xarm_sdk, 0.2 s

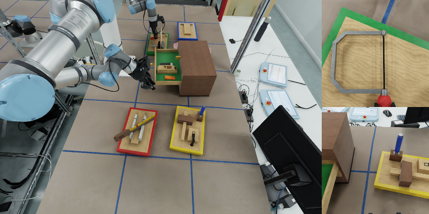R 344 -471 276, 62 4 -79, 7 -100 0, 37. L 295 341 77, 12 1 -99, 36 -93 3, 20. Camera 415 -1131 1006, -2 57 -82, 100 5 1
right.set_servo_cartesian([344.3, -471.5, 276.2, -180.0, -38.1, 3.8])
right.set_gripper_position(357)
left.set_servo_cartesian([295.4, 340.5, 76.7, 178.1, -6.4, 21.4])
left.set_gripper_position(193)

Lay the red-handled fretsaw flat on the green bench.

right.set_servo_cartesian([344.2, -471.3, 276.2, -180.0, -38.1, 3.9])
right.set_gripper_position(352)
left.set_servo_cartesian([295.3, 339.5, 71.9, 177.9, -6.5, 21.4])
left.set_gripper_position(3)
